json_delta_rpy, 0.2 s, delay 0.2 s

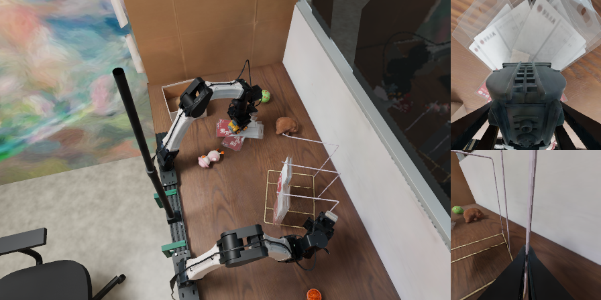R 568 -175 149, 78 61 -16, 62 -79 -1, 3. L 373 377 56, -7 -3 -100, 35 -94 0, 61. Camera 101 -458 1240, 13 51 -85, 97 -24 0

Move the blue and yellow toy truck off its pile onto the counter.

{"right": {"grip": 0.00}, "left": {"position": {"x": -2.8, "y": 27.7, "z": 0.2}, "rotation": {"roll": 0.1, "pitch": -0.2, "yaw": 3.3}, "grip": 0.45}}
